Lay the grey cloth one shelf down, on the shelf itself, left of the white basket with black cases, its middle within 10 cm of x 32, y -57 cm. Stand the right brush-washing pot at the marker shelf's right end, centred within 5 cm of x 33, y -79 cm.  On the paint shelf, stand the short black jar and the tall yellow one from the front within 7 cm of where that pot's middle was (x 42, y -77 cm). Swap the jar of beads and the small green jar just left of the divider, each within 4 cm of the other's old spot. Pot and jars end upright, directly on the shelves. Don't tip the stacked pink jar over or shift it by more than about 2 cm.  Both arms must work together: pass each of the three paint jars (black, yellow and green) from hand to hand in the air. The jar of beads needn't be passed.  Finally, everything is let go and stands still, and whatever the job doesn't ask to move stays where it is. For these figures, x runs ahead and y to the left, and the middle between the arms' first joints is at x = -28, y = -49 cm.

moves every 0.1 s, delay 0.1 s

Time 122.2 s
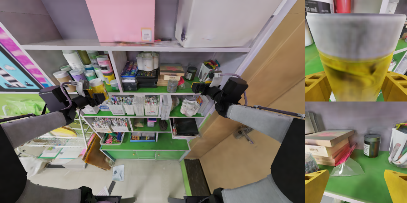C542 R574570365474505596597503526088 L430579350553510584585489448065

R482488471503484499500 L541472469510518504490
R478490469503483499500 L542475468510519503490
R475492465502482500500 L548477464509521503490
R481493471502486500500 L539476470509518503490
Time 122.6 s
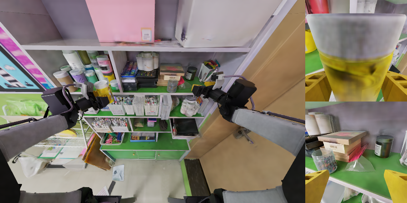C542 R568568357460503592592502540088 L441578344565509576576489436065

R478492472502486500500 L539476470510518503490
R475494471501485500500 L541478468509519503490
R471494467501483500500 L548481465508521502490
R476494473501486500500 L538479470509517502490
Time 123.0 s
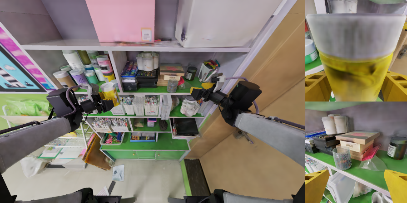C542 R561567349448502585585502552088 L452578338576508565566490425065

R474495473501485500500 L537480470509517502490
R471497471501483500500 L539481470509518502490
R465497467501481500500 L546482467509520501490
R471496473501484500500 L536481470508517501490
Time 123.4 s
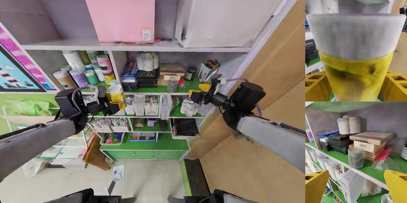C542 R554566343437502578578502563088 L463578332584507553554491416065

R471495472501484500500 L535482470508517501490
R469497470500484500500 L537481470508518501490
R465497466500481500500 L544482467508520500490
R473496473501485500500 L534482471508517500490
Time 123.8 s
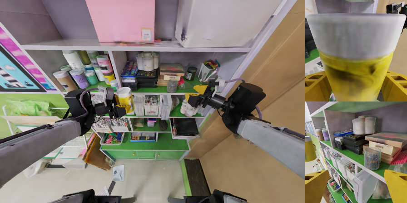C542 R545565335426502567567502574088 L475578327592507540540491409065

R473497472501485500500 L532482471508516500490
R471499470500484500500 L535482471508517500490
R466498466500482500500 L542483467508520499490
R475497473501485500500 L531482472508516499490
